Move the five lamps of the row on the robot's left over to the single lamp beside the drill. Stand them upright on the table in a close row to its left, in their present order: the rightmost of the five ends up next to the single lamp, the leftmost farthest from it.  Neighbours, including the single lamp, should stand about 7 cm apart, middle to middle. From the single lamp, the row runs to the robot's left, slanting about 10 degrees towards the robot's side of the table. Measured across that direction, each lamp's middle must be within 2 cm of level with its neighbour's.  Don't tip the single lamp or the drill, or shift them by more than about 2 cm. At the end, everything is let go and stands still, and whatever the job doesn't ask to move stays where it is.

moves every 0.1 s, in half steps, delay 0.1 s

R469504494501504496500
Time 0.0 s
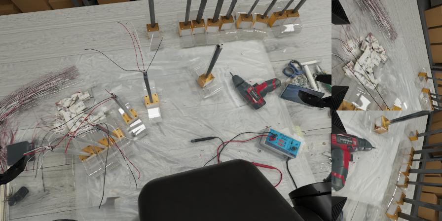C574 R635660326449557564580503560103e614640217 L370661264531559574592500462103e425643178

R437510491503506492500
R397516484501508496500
R378520478498510500500
R368518478498508500500
R368518478498510500500
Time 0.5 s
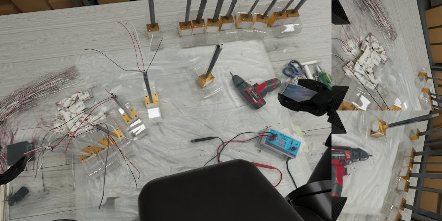C574 R611664323458559569585500552103e601646207 L370661264531559574592500462103e425643178

R364518478498510500500e444506439
R362518475498510500500e454496439
R365522470494508499500
R363520473496508501500
R360516477498508502500
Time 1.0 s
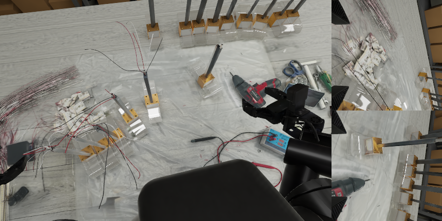C574 R580669318468561572591499541103e586648195 L370661264531559574592500462103e425643178

R360516475498508502500e469492468
R384512479497504504500e490492478
R410512480496502501500
R453506492
R474500495
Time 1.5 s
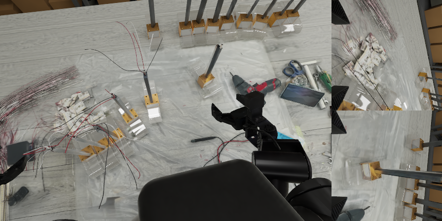C574 R555672314472563573593500536103e579648190 L370661264531559574592500462103e425643178

hold
hold
hold
hold
R474502497500502500460
R446506494500504500460
